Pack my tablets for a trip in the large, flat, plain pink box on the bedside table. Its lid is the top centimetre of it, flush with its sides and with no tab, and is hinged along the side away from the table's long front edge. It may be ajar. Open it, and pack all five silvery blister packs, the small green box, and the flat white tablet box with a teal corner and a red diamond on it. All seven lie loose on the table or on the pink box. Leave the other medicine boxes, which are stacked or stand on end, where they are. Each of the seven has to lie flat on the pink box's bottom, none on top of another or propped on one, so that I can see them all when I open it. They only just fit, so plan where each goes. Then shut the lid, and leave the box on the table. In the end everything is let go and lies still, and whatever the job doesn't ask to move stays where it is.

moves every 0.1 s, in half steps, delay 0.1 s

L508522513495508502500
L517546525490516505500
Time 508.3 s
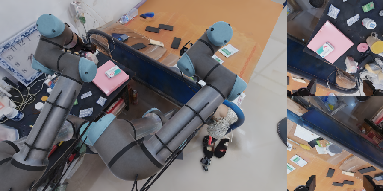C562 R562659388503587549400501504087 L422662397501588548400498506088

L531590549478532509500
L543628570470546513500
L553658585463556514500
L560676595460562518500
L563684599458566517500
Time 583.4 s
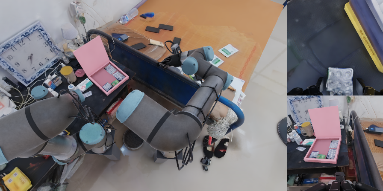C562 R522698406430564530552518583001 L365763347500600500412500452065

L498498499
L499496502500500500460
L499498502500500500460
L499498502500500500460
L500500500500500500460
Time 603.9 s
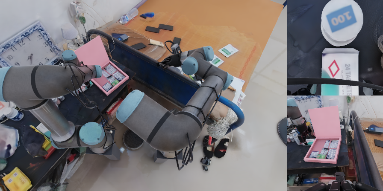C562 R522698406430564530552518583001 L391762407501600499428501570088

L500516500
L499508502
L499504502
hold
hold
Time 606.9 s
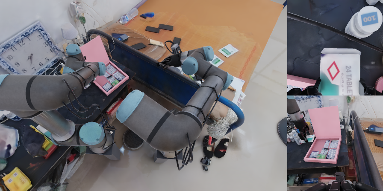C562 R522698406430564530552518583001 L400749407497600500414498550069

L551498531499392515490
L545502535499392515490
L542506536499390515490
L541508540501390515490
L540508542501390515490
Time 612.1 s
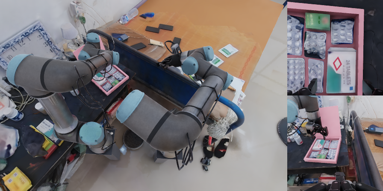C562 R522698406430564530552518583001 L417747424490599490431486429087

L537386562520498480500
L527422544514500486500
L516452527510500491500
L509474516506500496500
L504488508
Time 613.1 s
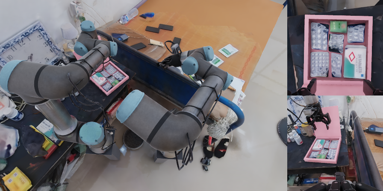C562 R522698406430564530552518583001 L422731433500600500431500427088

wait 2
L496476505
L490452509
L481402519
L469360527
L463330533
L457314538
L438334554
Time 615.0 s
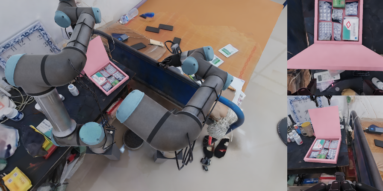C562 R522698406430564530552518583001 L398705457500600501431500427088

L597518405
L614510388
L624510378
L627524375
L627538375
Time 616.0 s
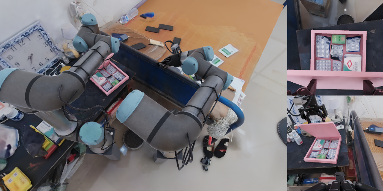C562 R522698406430564530552518583001 L432719424500600501431500427088

L586636412
L574650424
L564658434
L548654447
L536646458
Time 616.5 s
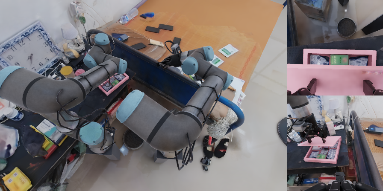C562 R522698406430564530552518583001 L444738414500600501431500427088

L523618470
L514594479
L507566486
L501546490
L500530494
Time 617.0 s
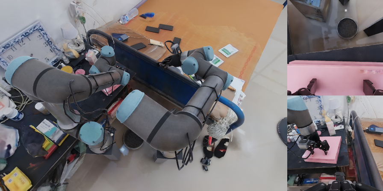C562 R522698406430564530552518583001 L448755410500600501431500427088

L498518495
L499512496
L497508497
L499506497
L497504497
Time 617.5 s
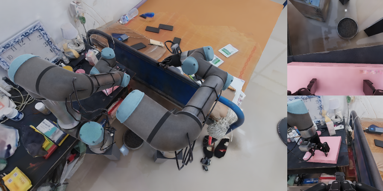C562 R522698406430564530552518583001 L448757409500600501431500427088

L499504497
hold
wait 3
L500480500
L500458500
L488414504
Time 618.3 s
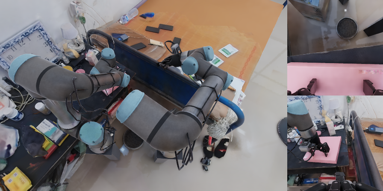C562 R522698406430564530552518583001 L448757409499600500431500427088

L478374513
L460348522
L446332527
L434326532
L428322534
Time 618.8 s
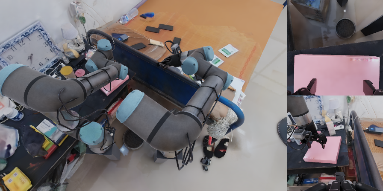C562 R522698406430564530552518583001 L443737411499600500431499428088

L434344530
L444368527
L460408518
L474440512
L487466508
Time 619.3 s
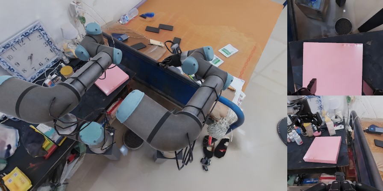C562 R522698406430564530552518583001 L434718415499600500431499428088

L492480504
L497488503
L499492502
L499494502
L500496500
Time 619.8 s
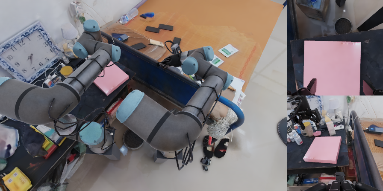C562 R522698406430564530552518583001 L433716416499600500431500427088

hold
hold
hold
hold
hold
R500500500500500500540
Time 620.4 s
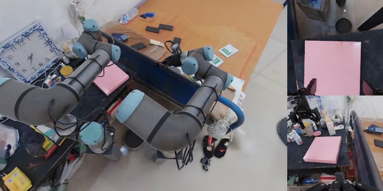C562 R522698406430564530552518583001 L433715416500600500431500427088

R500500500500500500540
R500500500500500500540
R500500500500500500540
R500500500500500500540
R500500500500500500540
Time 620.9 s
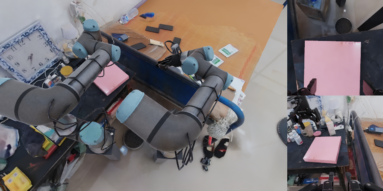C562 R522698406430564530552518583031 L433716415500600500431500427088

R500500500500500500540
R500500500500500500540
R500500500500500500540
R500500500500500500529
R500500500500500500515
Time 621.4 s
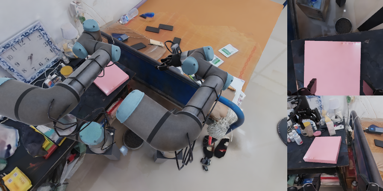C562 R522698406430564530552518583079 L433716415500600500431500427088

R500500500500500500508
hold
hold
hold
hold
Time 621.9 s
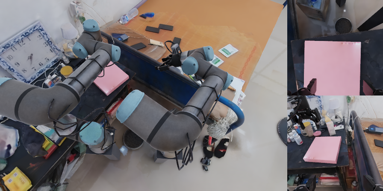C562 R522698406430564530552518583087 L433716415500600500431500427088

hold
hold
hold
hold
hold
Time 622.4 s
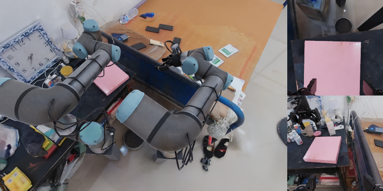C562 R522698406430564530552518583087 L433716415500600500431500427088

hold
hold
hold
hold
hold
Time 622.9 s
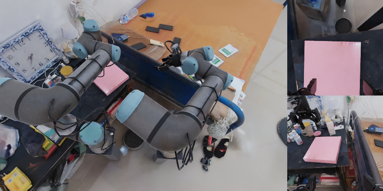C562 R522698406430564530552518583087 L433716415500600500431500427088

done
